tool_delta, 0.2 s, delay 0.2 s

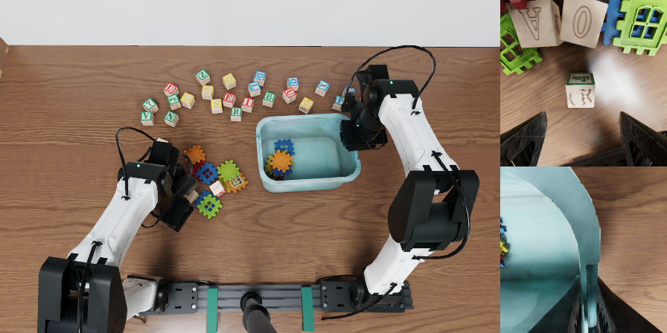R 278 790 346, -1 100 -2, 100 1 7, 13. L -185 832 176, -1 100 -7, 86 -2 -50, 69. Camera 893, 2 94 35, 100 -2 0

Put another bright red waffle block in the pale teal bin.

R500500500500500500493 L585457456502506493501
